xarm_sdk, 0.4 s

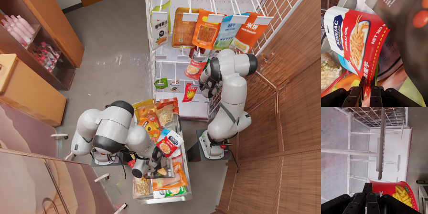R 507 -404 110, 31 -8 -95, -95 5 -31, 2. L -43 29 53, 52 -32 -80, -67 43 -61, 13. Camera -244 9 1275, 42 -3 -91, -5 -100 1
right.set_servo_cartesian([507.0, -403.5, 109.9, -161.6, -3.5, -94.3])
right.set_gripper_position(19)
left.set_servo_cartesian([-43.2, 28.7, 53.2, -142.7, 0.4, -122.1])
left.set_gripper_position(121)

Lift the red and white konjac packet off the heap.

right.set_servo_cartesian([498.5, -401.9, 116.6, -161.4, -3.6, -94.4])
right.set_gripper_position(14)
left.set_servo_cartesian([-43.0, 28.6, 53.2, -142.7, 0.5, -122.2])
left.set_gripper_position(3)
